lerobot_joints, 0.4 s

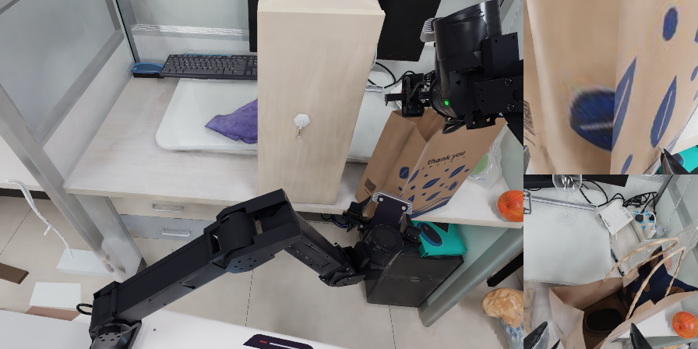R joints 34 82 101 -57 36 9, 364 -185 399, 84 -11 -54, 2 -97 22, 47. L joints -64 148 92 47 -48 -6, 377 -196 71, 95 -28 -14, -28 -96 0, 83. Camera -128 2 714, 64 13 -76, 20 -98 0
{"right_j1.pos": 34.1, "right_j2.pos": 81.7, "right_j3.pos": 100.8, "right_j4.pos": -57.0, "right_j5.pos": 35.5, "right_j6.pos": 8.7, "right_grip.pos": 55, "left_j1.pos": -64.2, "left_j2.pos": 147.9, "left_j3.pos": 91.5, "left_j4.pos": 47.3, "left_j5.pos": -48.0, "left_j6.pos": -5.9, "left_grip.pos": 99}

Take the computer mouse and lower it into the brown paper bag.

{"right_j1.pos": 36.2, "right_j2.pos": 82.2, "right_j3.pos": 105.6, "right_j4.pos": -63.6, "right_j5.pos": 37.5, "right_j6.pos": 11.2, "right_grip.pos": 56, "left_j1.pos": -64.2, "left_j2.pos": 147.9, "left_j3.pos": 91.5, "left_j4.pos": 47.3, "left_j5.pos": -48.0, "left_j6.pos": -5.9, "left_grip.pos": 100}
